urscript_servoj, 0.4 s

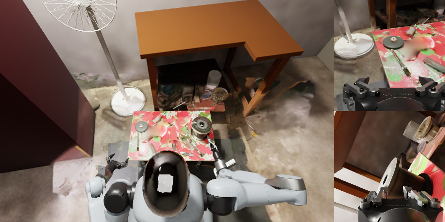R joints -34 12 -66 112 142 46 -36, 437 -271 110, 96 26 -12, 1 -45 -89, 32. L joints 115 -81 -73 -136 -12 34 45, 296 325 121, 78 -22 -59, -27 -96 1, 102. Camera -118 -14 1293, 55 3 -83, 2 -100 -2
servoj([-0.6020, 0.2156, -1.1523, 1.9606, 2.4815, 0.8050, -0.6236]) # right
rq_move(174) # right
servoj([2.0070, -1.4100, -1.2677, -2.3729, -0.2166, 0.5969, 0.7877]) # left
rq_move(0) # left

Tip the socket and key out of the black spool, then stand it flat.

servoj([-0.9178, 0.3986, -0.8006, 1.9061, 2.9096, 0.8085, -0.9395]) # right
rq_move(171) # right
